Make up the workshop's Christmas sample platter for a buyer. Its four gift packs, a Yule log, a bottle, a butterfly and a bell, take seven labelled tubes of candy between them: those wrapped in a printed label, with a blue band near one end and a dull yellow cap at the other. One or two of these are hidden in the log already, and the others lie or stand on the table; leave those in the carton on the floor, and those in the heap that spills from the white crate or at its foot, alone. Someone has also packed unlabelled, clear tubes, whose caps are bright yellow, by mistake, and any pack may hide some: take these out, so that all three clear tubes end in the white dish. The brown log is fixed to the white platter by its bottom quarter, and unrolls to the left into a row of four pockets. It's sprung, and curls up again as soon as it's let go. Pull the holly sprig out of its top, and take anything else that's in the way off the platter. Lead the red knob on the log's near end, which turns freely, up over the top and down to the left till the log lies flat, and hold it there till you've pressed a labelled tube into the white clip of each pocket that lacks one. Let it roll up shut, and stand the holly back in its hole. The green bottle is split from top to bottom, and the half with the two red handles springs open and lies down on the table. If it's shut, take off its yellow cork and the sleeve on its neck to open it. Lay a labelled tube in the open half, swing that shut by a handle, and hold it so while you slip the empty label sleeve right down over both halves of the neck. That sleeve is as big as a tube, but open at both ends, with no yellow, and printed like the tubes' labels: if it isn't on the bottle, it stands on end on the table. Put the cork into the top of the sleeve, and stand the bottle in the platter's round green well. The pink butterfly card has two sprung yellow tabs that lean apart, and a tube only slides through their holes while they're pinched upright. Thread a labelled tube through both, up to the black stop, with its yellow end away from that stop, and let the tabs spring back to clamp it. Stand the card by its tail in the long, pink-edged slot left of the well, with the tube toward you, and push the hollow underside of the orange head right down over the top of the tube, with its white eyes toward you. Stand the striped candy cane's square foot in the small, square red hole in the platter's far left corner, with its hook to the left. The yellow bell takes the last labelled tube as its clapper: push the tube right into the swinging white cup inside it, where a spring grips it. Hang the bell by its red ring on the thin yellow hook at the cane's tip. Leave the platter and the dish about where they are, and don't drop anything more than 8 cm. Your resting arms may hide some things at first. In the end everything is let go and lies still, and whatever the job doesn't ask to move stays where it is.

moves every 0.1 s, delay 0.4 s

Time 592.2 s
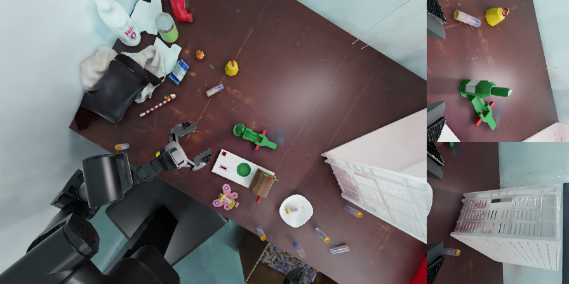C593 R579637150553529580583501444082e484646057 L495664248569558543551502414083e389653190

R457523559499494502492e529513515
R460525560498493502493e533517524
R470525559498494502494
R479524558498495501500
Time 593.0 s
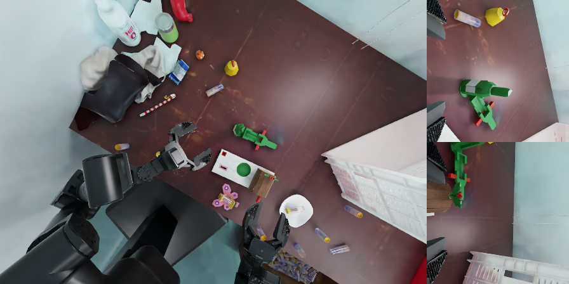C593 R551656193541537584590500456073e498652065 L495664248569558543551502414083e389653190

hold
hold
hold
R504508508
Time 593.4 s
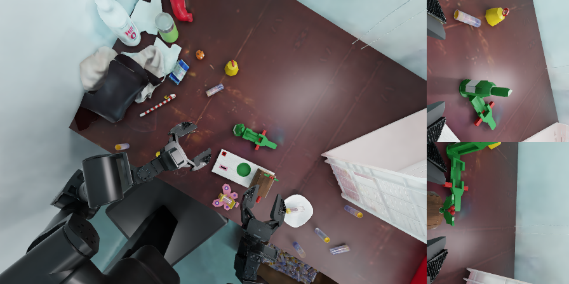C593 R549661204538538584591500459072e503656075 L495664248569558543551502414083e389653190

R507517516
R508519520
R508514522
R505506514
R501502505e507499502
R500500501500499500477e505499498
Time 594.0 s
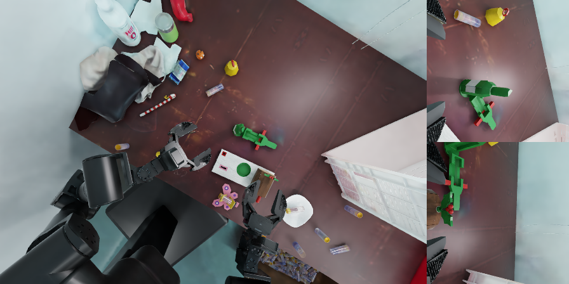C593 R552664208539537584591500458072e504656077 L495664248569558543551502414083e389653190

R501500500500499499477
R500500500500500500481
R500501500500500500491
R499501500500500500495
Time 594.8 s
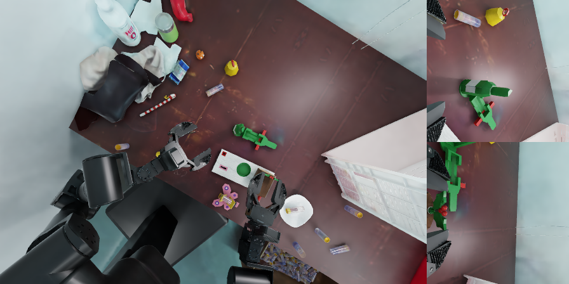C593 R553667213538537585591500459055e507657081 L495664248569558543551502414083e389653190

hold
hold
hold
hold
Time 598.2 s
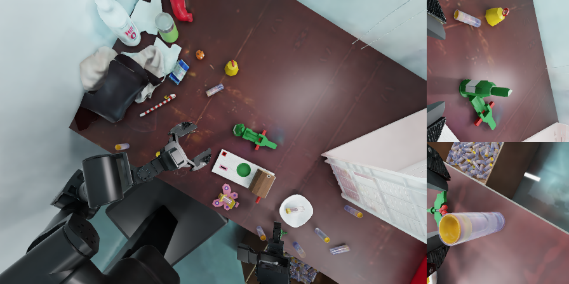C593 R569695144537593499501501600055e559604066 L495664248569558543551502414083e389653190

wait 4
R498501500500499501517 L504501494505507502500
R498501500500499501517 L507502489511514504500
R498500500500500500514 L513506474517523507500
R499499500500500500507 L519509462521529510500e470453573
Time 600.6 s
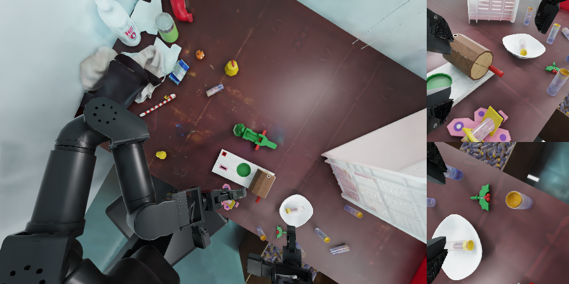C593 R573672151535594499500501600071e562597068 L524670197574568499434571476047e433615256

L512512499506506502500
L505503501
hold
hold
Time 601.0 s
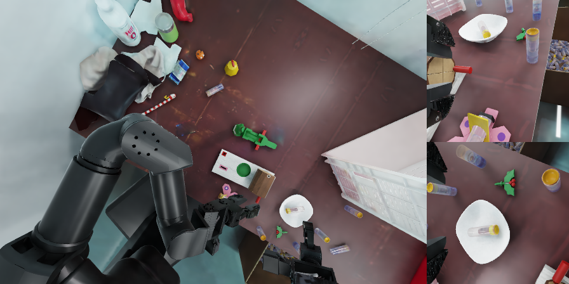C593 R584665159536593500500500600071e564595073 L537677183564576493428563528035e464594249

hold
L508509498
L516519496501501499500
L517523496
L515523497
L509513499
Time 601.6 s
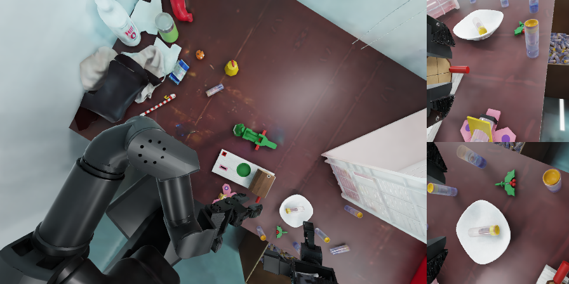C593 R584664158536593499500500600071e564595073 L539679183563577494428561532035e467592247

L503505499
L500500499500500500472
L500500499500500500472
L500500499500500500479
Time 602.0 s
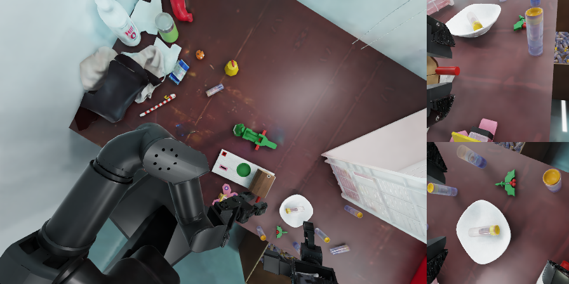C593 R584664159536593499500500600071e564595073 L546687182564577494429562534035e471596244

L500500499500500500493
L500500500500500500494
L500500500500500500494
hold
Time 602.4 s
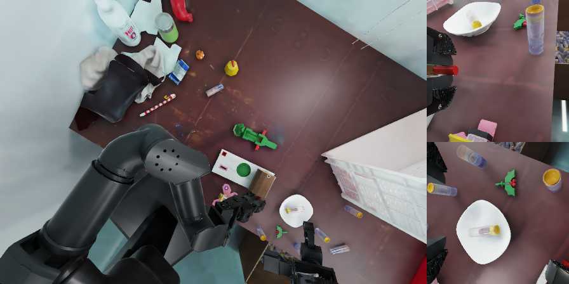C593 R584664159536593499500500600071e564595073 L547688182564577494429562534013e471597243

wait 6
L504490498
L508480495
L507466496
L503460498
L494459502
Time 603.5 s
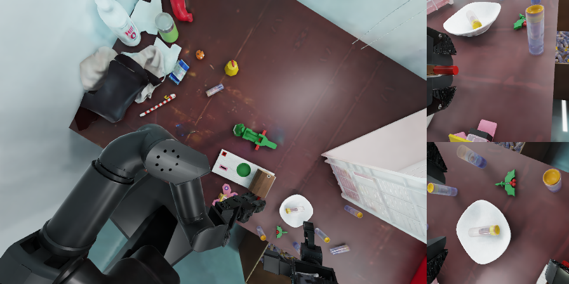C593 R584664159536593499500500600071e564595073 L547688182564577494429562534013e471597243

L487460505
L479465509500500501490
L474470511
L470477513
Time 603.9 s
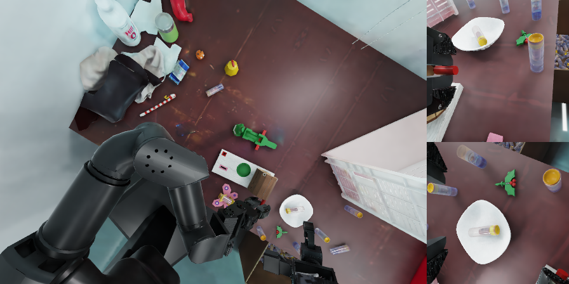C593 R584664159536593499500500600071e564595073 L548677181563577495428561534013e471591244

L466483514
L463492516
L462497516501501501490
L463504516
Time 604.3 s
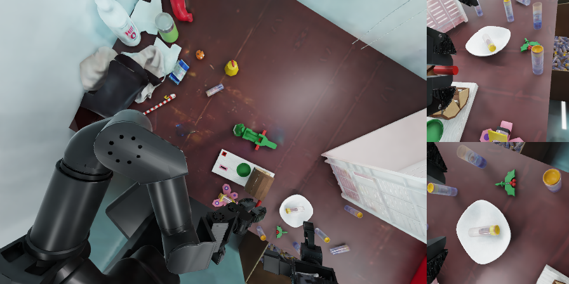C593 R584664159536593499500500600071e564595073 L539663185563578495428561533013e463581250

L464508515
L464515515
L465520515
L468526514
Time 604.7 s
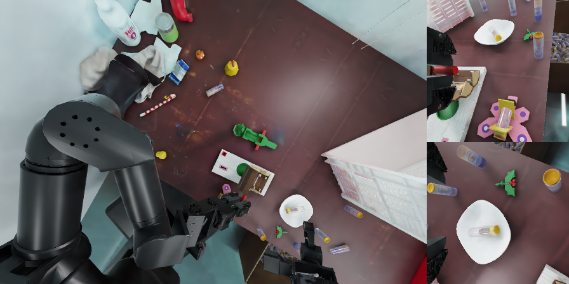C593 R584664159536593499500500600071e564595073 L525660192562578495428560534013e451576256

L470530512
L474534510500500502490
L477538509e499518502
L483538507e502524502
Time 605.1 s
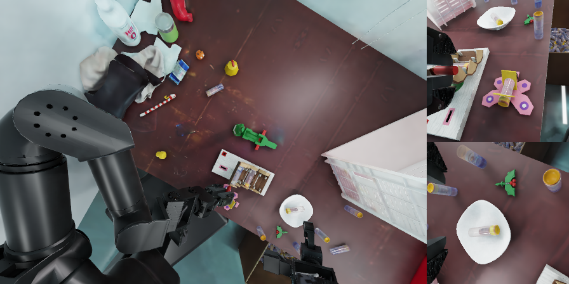C593 R584664159536593499500500600071e564595073 L512666198563578495428560534013e441574259

L486537505
L491530503
L494524501
L498513500
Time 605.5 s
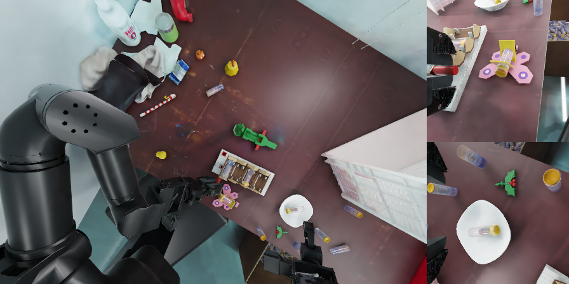C593 R584664159536593499500500600071e564595073 L504678202563578495428560535013e440578260

L499504499
hold
hold
R490501510498491502500
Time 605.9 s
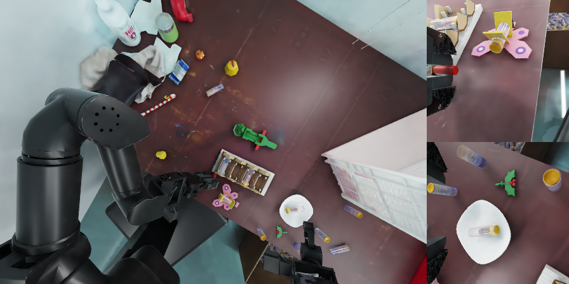C593 R584664159536593499500500600071e564595073 L501689203562579495427559534013e442585260

R479502520497482505500
R465500537496474507500
R456499548495470508500
R450497554495468509485
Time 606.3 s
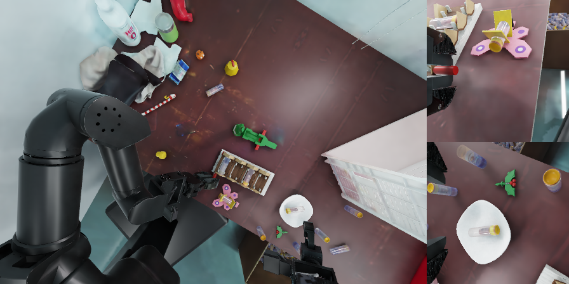C593 R583665159535594499498501600071e565595075 L501689203562579495427559534013e442586260

R452496552495469509485
R453498552495470508472
R455500551495471508478
R456511547495471508478
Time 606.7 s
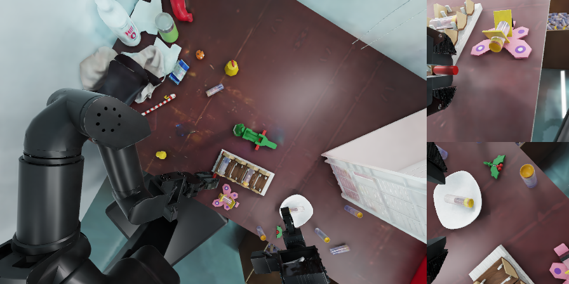C593 R569665172526597504465505594071e567596085 L501689203562579495427559534013e442586260

R459521545495472508486
R474528528495481506492
R491529513497490503500
R500520502498496501500
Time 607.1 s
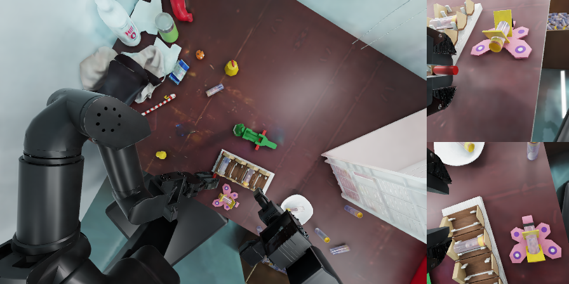C593 R547664192511599505427505568047e568596111 L501689203562579495427559534013e442586260

R498508499
hold
hold
hold
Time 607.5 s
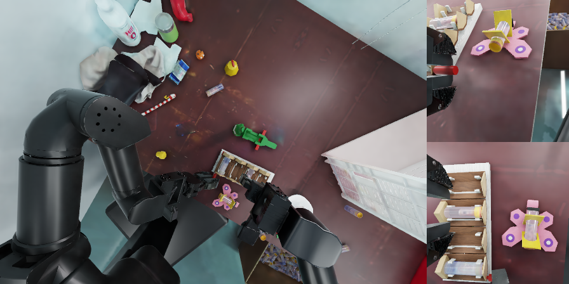C593 R536674205502600501410501543034e561599131 L501689203562579495427559534013e442586260

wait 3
R499514499
R498528499499500502500
R498533498
R500531499
R500518499
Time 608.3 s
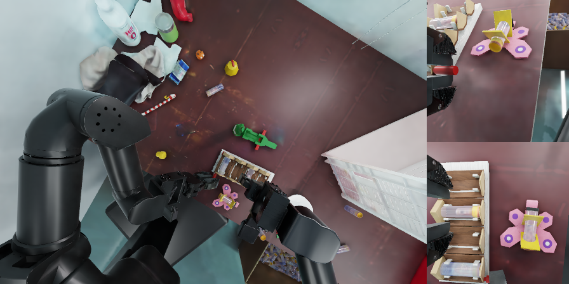C593 R536675205501600500409501542033e561600132 L501689203562579495427559534013e442586260

R499506498
R500500500500500500478
R500500500500500500478
R500500500500500500482
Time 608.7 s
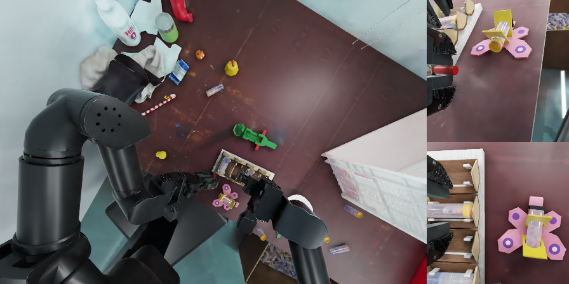C593 R535687205500600500409500542033e559605133 L501689203562578495427559534013e442586260

R501500500500500499491
R501500500500500499491
R500500500500500500491
hold
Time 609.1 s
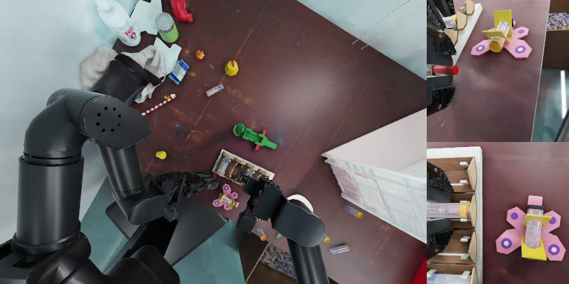C593 R535688205499600499409500542021e559606133 L501689203562578495427559534013e442586260

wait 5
R501489500
R501478500
R501470501
R501470502
R504468500501503499490
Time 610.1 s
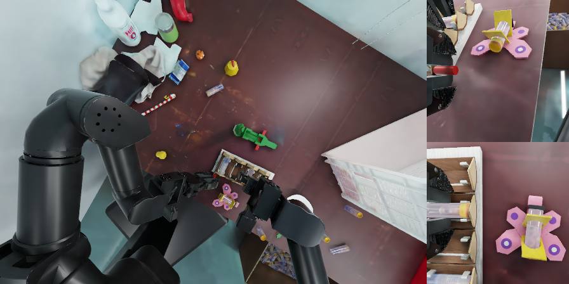C593 R535687205499600499409500542021e559605133 L501689203562578495427559534013e442586260

R508466497501507499490
R528472485501518499490
R546480474501527498490
R558491466501530498490
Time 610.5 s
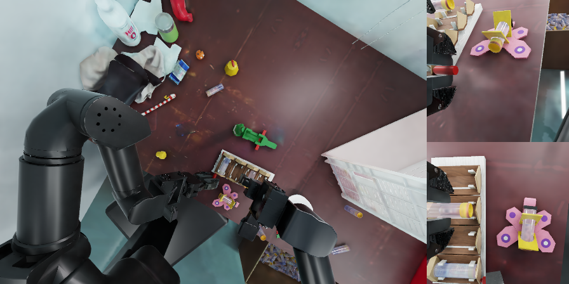C593 R535678204499600499409500542021e560601133 L501689203562578495427560534013e442586260

R555497466501529499490
R557504464501530500490
R556507465501531500490
R553515467500530499490
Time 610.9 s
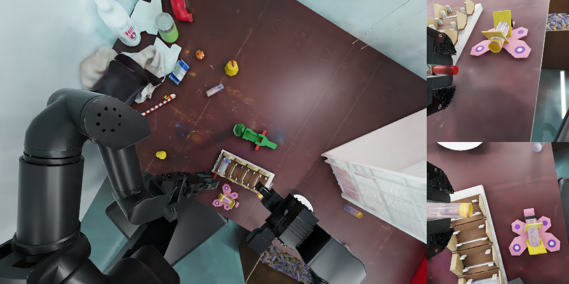C593 R547668199501600499423501564021e566597121 L501689203562578495427560534013e442586260

R548522470500529499490
R530528481501520500490
R514530491501511500490
R502526498500504501490
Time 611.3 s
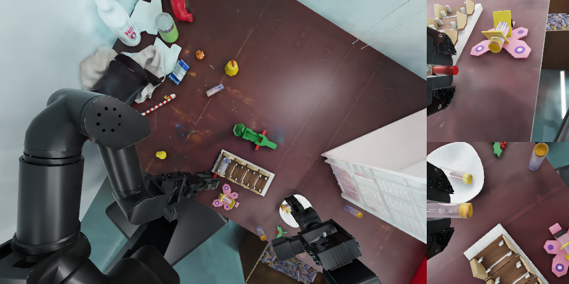C593 R573670183502600500462501593020e569597100 L501689203562578495427560534013e442586260

R500521498
R499515500
R499512500
R499507500
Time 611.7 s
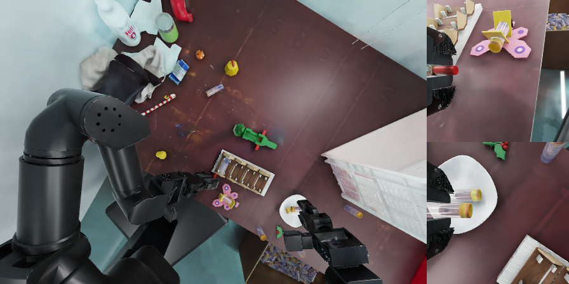C593 R585680177502600500486500599020e568600094 L501689203562578495427560534013e442586260

R499503500
hold
hold
R499500501500499500514
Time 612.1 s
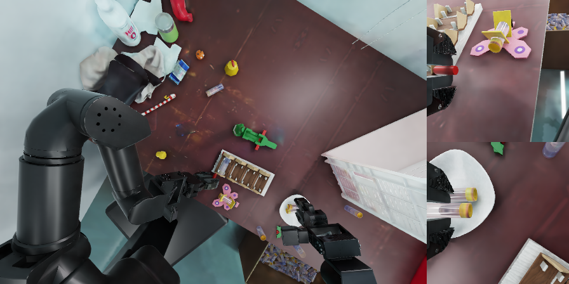C593 R585686176502600500487500599020e568602095 L501689203562578495427560534013e442586260

R499500500500499500513
R500500500500500500511
R501499500500500500505
R500499500
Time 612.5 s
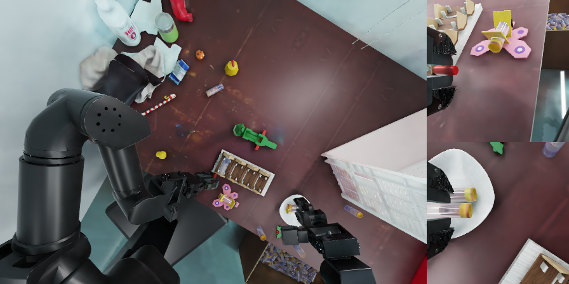C593 R584686176502600500487500599021e568602095 L501689203562578495427560534013e442586260

hold
hold
hold
hold
